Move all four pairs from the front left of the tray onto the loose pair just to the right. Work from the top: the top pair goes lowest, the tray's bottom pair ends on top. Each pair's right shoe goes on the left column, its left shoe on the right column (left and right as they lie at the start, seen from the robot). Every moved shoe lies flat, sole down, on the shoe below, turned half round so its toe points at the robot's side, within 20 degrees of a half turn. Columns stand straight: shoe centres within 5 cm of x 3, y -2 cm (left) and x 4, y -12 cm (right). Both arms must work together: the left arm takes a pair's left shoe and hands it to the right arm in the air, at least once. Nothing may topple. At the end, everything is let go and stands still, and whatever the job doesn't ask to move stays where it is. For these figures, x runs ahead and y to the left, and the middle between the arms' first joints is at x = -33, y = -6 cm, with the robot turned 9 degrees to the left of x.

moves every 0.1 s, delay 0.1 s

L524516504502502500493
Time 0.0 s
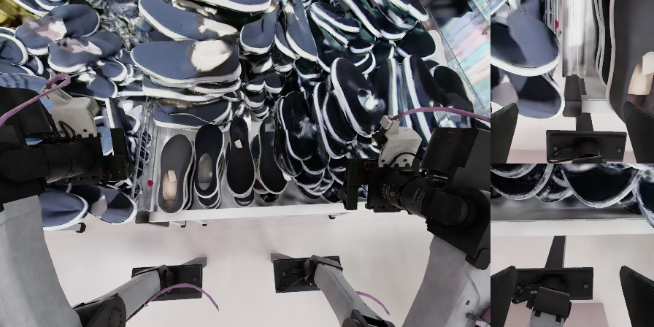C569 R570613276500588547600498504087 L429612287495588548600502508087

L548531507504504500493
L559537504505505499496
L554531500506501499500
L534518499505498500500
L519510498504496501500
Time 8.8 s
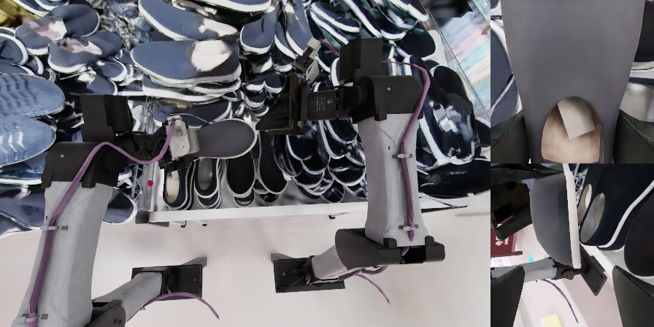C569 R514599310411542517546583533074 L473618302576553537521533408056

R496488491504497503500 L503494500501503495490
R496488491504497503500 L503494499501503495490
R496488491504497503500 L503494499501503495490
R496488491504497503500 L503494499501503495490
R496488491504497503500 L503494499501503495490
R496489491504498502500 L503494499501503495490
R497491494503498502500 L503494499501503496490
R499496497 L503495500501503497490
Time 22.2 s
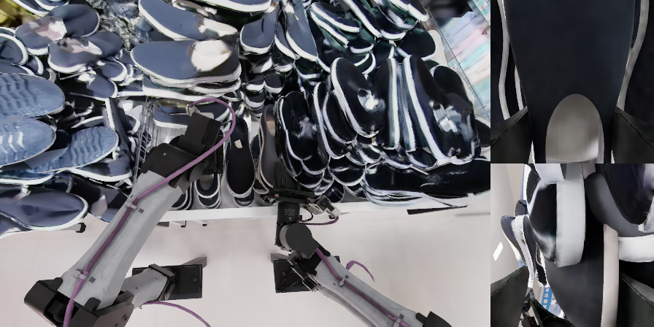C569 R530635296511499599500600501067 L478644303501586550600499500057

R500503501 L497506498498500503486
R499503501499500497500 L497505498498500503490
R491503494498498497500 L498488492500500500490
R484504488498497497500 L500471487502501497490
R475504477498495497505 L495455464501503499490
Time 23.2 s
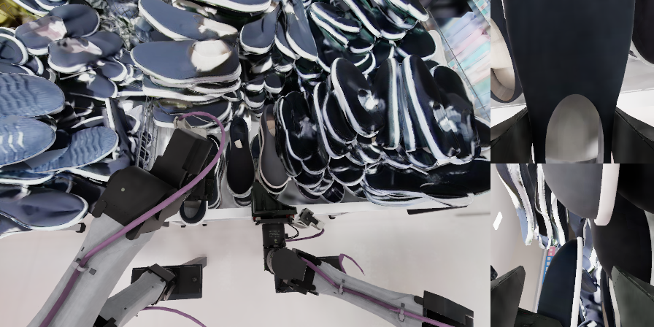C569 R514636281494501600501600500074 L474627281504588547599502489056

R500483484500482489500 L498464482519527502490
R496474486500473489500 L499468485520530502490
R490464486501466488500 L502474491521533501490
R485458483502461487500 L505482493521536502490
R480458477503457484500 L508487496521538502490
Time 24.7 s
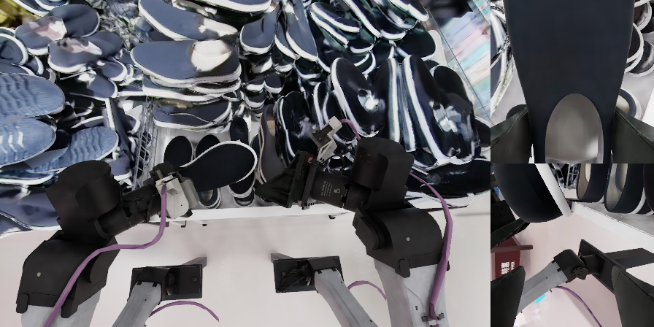C569 R515605276417545533552583520074 L475614280571545554536542417056

R513489522520470497500 L512508500511526497490
R505497516520479500500 L509516498505518498490
R493502510519486502500 L506522499501511499490
R491499500513492502500 L505514497500507499490
R493498492504495502500 L504504497501505498490
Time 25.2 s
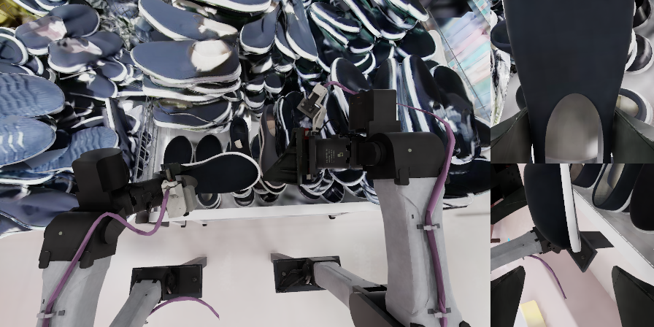C569 R517604285413547515548576544074 L476622282580545540518545413056

R496497490502496502500 L504497496502504497490
R497496491502497502500 L505496495502504496490
R497496491502497502500 L505496495502504496490
R497496491502497502500 L504496495502504496490
R497496491502497502500 L504496495502504496490
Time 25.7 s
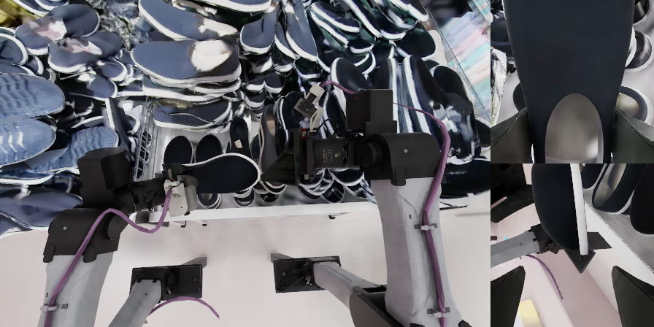C569 R516604285413547515548575545074 L476623282580545539517546413056

R497497491502497502500 L505496494501504496490
R497497491502497502500 L505496494501504496490
R497497491502497502500 L505496494501504496490
R497496491502497502500 L505496495501504496490
R497496491502497502500 L506495495501503496490
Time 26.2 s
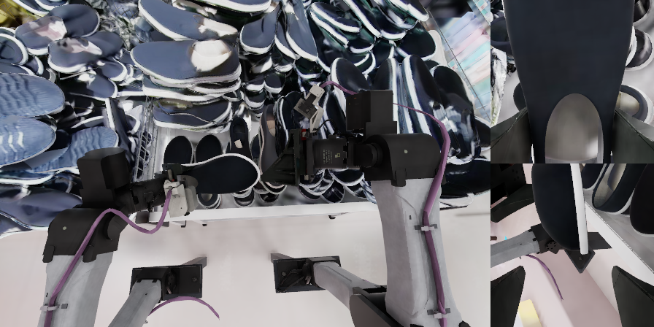C569 R516605285413547515548575545074 L475623282580546539516546413056

R497496491502497502500 L506495495501503495490
R497496491502497502500 L505495495501503495490
R497496492502497502500 L505495495501503496490
R497496493501497502500 L505495495501503496490
R498498495500498502500 L505495495501503496490
R498499496 L505494495501503495490
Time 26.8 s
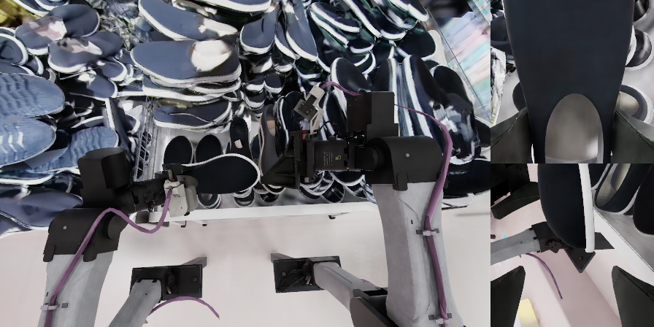C569 R516604284412546515547575547074 L475624282580546539516546413056

R498499496 L505494495501503495490
R499499497 L505495495501503496490
R499499497 L505496495501503496490
R499499497 L504496496501503496490
R486506500502497501500 L504496496501503496490
R474513503504496501500 L504496496501502497490
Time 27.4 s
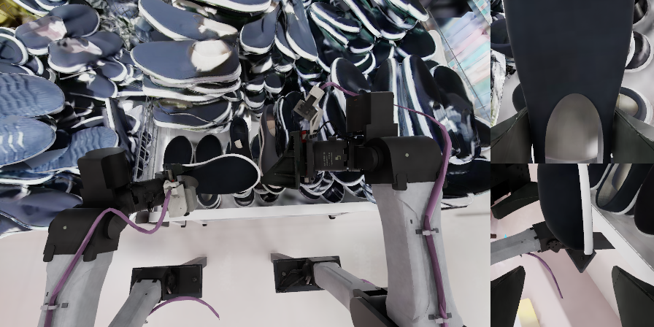C569 R515604284412545515546574549074 L476623282581545538516546412056

R473514501501497501500 L504496496501502497490
R476515499496500500500 L504496496501502497490
R480514499495502499500 L504496496501502497490
R481513499495502499500 L504496496501502497490
R485512499495503498500 L504496496501502497490
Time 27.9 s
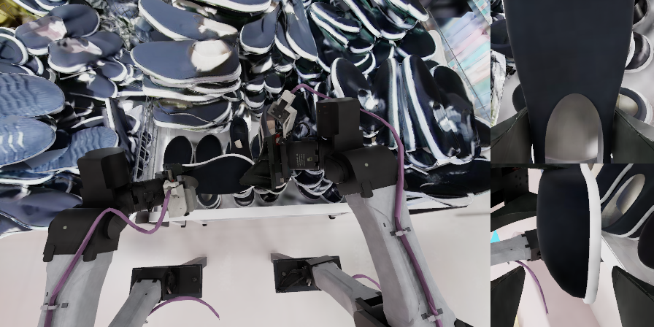C569 R504609285410541512540571558074 L476623282581545538516546412056

R489509500495503498500 L504496496501502497490
R492508500496504498492 L504496496501502497490
R493507501497503499492 L504496496501502497490
R494507500497503499495 L503496497502502498490
R498504500497503498461 L502496497
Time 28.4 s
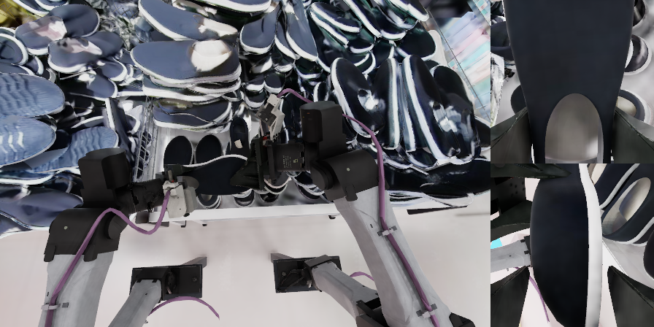C569 R499612285410542511541572556066 L476623282582544537516545412056

R501502499497503498461 L501497498
R503502502499503498477 L501496499
R503502502499503498482 L500496500
R503502503499503498483 L498498502501499501490
R503502503499503498483 L497500504501498503490
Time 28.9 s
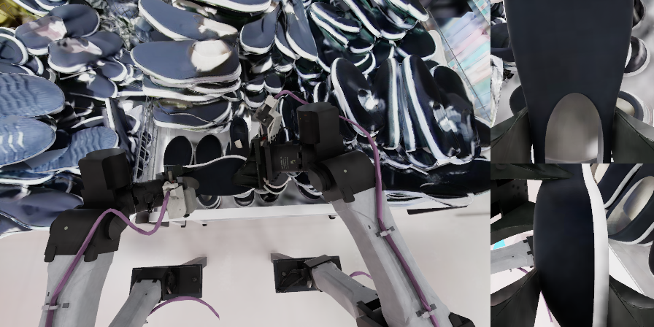C569 R498612285410542511540573555044 L476623281582544537516545412056

R503502503499503498490 L497499504501498503490
R504502503499503498490 L496499504501498503490
R503502503499503498490 L496499504501498503490
R503502502 L496499504501498503490
R503502502 L497499504501498503490
R503502502499502498490 L497499504501498503490
R503502502 L496499504501498503490
R502502502 L496499504501498503490
R502502502 L496499504501498503490
R502502502 L497499504501498503490
R503502502 L497499504501498503490
R503502502 L496499504501498503490
R502502502 L496499504501498503490
R502502502 L496499504501498503525
R502501502 L495498503501498503525
R502501503 L486493499501498503518
R500498502 L477488495501498503500
R499496500 L466479493504499502500
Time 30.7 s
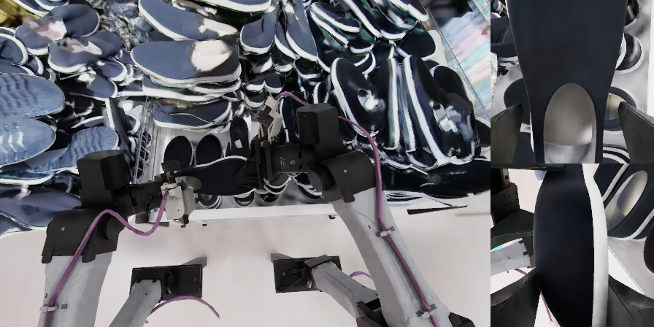C569 R499614285412545512544572553044 L474624279581545537517541411079

R499496500 L462473491507502502500
R498494499501502504490 L466474493510498503500
R497493499501506507490 L472477498514494505500
R497492498499513510490 L475484495509487505500
R497489495496517513490 L475488490502482504500
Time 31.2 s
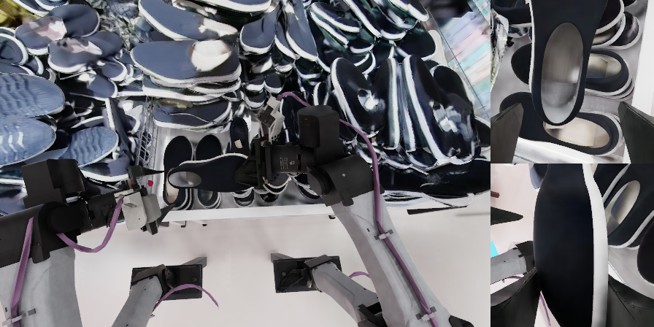C569 R499614287411542519545571554044 L460617274577546544526541413079

R497489495493522515490 L474495491495477502500
R496491495491524517490 L472503494489473501500
R498494500489528519490 L471513499484470500500
R500495504489531521490 L471522501479468498500
R502497509489534523490 L473530505475465496500
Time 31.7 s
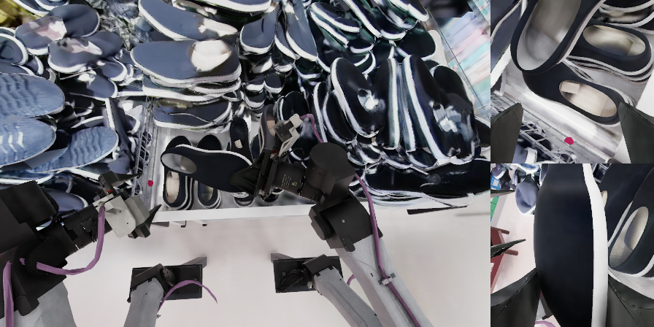C569 R498611285413523543543579544044 L452613273560547564548543423079

R504497513490537524490 L475535508474463496500
R507498517491539525490 L478538509474462496500
R511497520492542525490 L479539510474460496500
R515499522493544525490 L480540514475460497500
R519499523494545524490 L481541517475459498500
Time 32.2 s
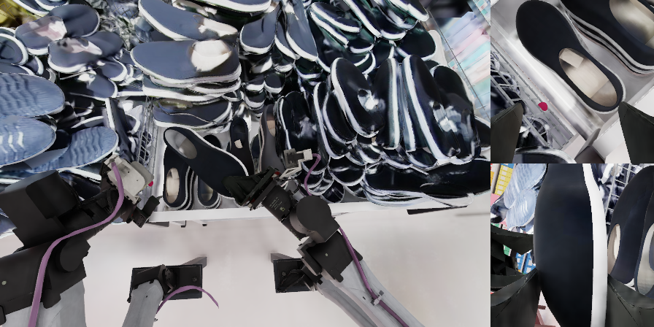C569 R495614284431506572532592523044 L447622279538560570576524439079

R523501523495547523490 L483541518476460500500
R525505522495547522490 L485541519478460501500
R526514519495547519490 L488539520480461502500
R528520515494546517490 L492533520483463504500
R531524518495540512490 L495528519486465504500
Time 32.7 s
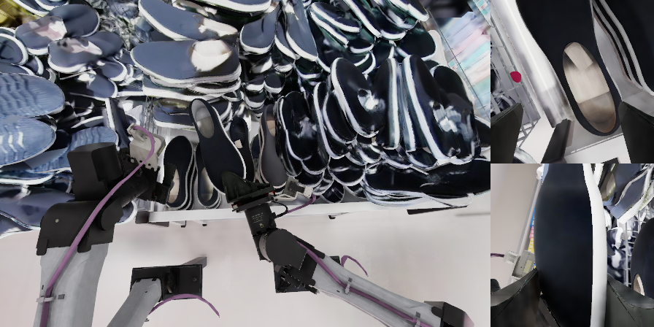C569 R496615287471494596513599510044 L448636289515578561595506468079

R532527522496534509490 L497520520490467504500
R526531517498523505490 L495508515495471502500
R516534508498513502490 L494501510499475500500
R508533504499505499490 L495491509503483500500
R502529503499501499490 L498484511506490500500
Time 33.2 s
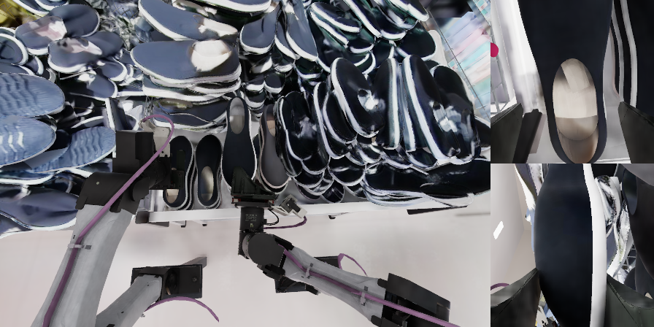C569 R503625291504495600505600505044 L450645293501586550600500498079

R499519503 L497484511506494502500
R499510502 L496487509505496503500
R499502502 L495490506503497504500
L495491506503497504500
L495491506503498504500
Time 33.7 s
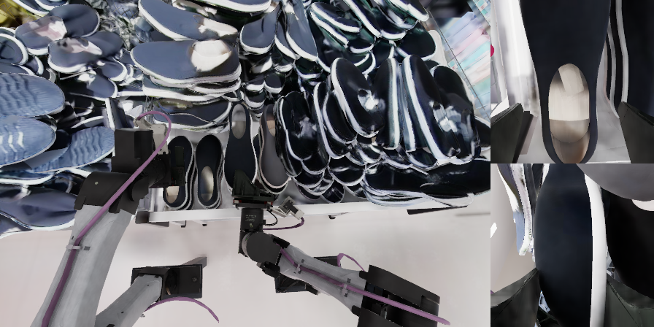C569 R504631292505496600508600504044 L451643294501585552600497503079

L494491506503498505500
R498501501 L494491506503498505500
R498501501 L494491506503498505500
L494491506503498505500
L494491506503498505500
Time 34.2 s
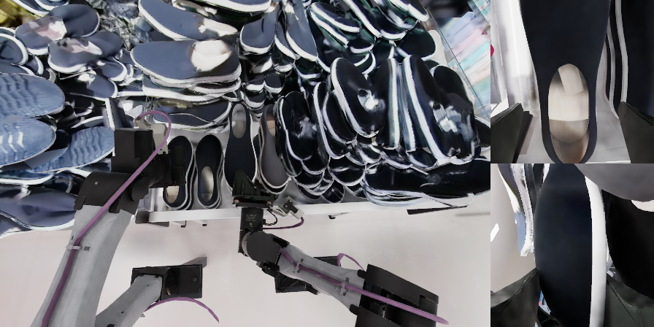C569 R504631292505496600506600504044 L451643294501585552600497503079

L494491506503498504500
L494494504502498504500
L495498502501498503500
L496499501500498503500
L497499501
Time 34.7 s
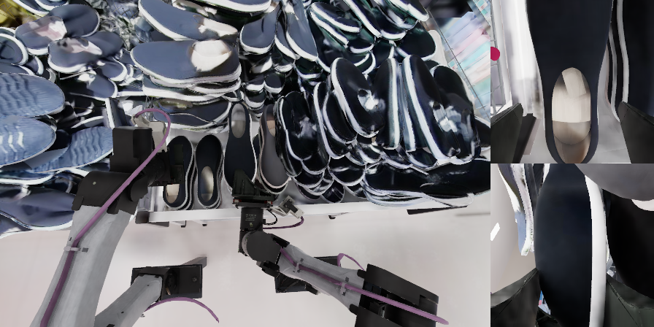C569 R503631292504496600506600504044 L451641295499584554600499504079

L497499501
L497499502
L497499501
L497499501
L497499501
L497499501
L497500501
L497500501
L497500501
R501502503 L497513501
R501504507501500501490 L498526501497498502500
R501506507 L497540497494498502500
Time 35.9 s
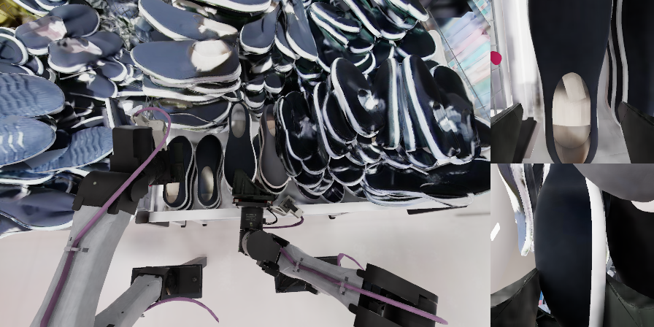C569 R504631293505495600505600504044 L451641297498582557600499504079

R499507505 L497546492491499503500
R499506503 L496544492491499503500
R499503502 L496533492493499503500
R499503501 L496529493494499502500
R499504501499499500490 L497526494494499502500
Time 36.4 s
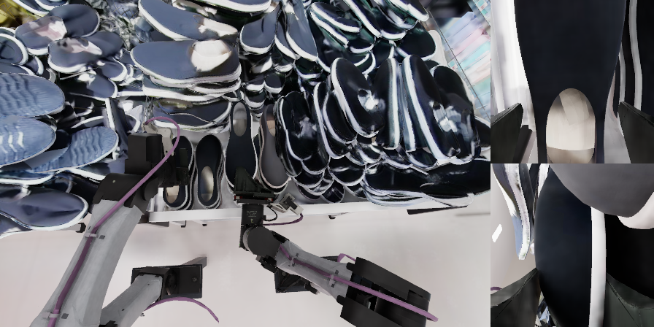C569 R504634295505495600505600505044 L451653297498584553600500504079

R499505500 L497528493493499502500
R499505500 L496527492493499502500
R499505500 L496525492494499502500
R499505500 L496520492495499502500
R498506500498499498490 L497514493495499502500
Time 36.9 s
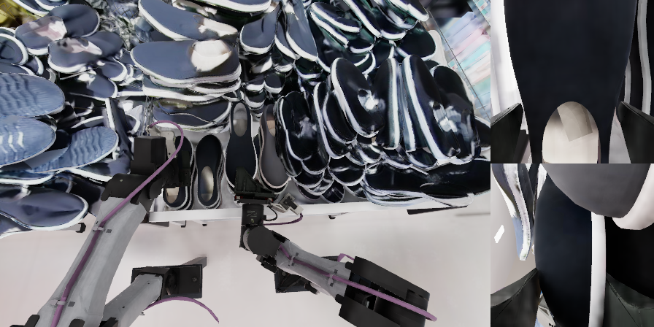C569 R504634295505495600503600505044 L451658297498586552600500504079

R498506499 L497509494496499501500
R498506499 L498505495496499501500
R498505499 L498505495496499501500
R498504499 L498504496497499501500
R498504499 L498504497
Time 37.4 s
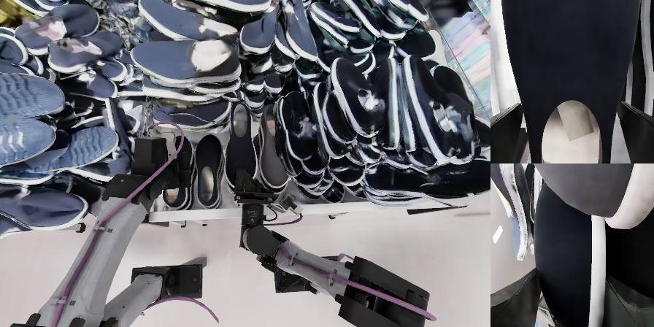C569 R504635295505496600503600504044 L451658296498586551600500504079

R498503499 L498504497
R498503499 L498504497
R497503499 L498504497
R498503499 L498504497
R498503499 L498504497
R498503499 L498503498
R498502499 L498503499
R498502499 L499502499
R498502499 L499501499
